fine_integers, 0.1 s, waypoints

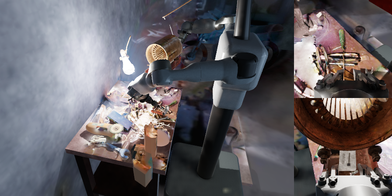R 391 -472 272, 24 65 -72, 94 -34 1, 47. L 416 -49 85, -41 -53 -74, -81 58 3, 24. Camera 210 1049 925, 21 -80 -57, -97 -25 0
39126,-47240,27152,-21088,-14911,-8566,4657,41562,-4859,8498,11296,-21646,3962,2430

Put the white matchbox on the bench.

39075,-47046,27152,-21037,-14916,-8537,3070,41637,-4924,8418,11361,-21670,3935,2422
